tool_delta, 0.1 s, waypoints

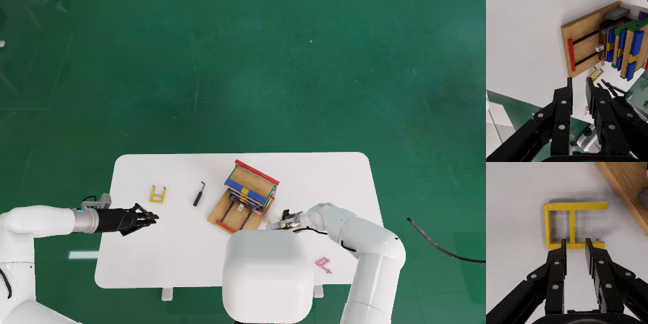R 183 1341 421, -17 96 23, -28 -27 92, 20. L -288 1100 368, 54 79 29, 51 -58 63, 15. Camera 1393, 1 88 47, 100 -1 0

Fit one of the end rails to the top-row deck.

R505496528501502503499 L500500500500500501501
